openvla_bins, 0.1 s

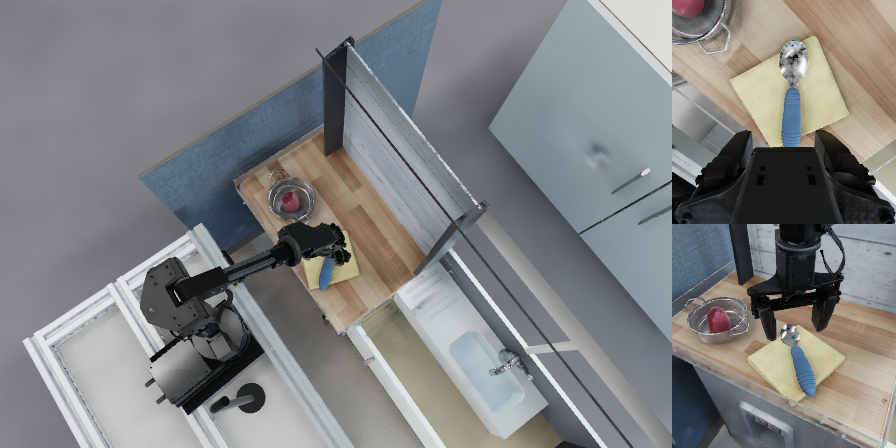R -24 65 1039, -3 27 96, 98 20 -2, 50. Camera 1110, 0 -27 -96

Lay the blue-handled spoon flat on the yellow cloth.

128 128 128 128 128 128 255
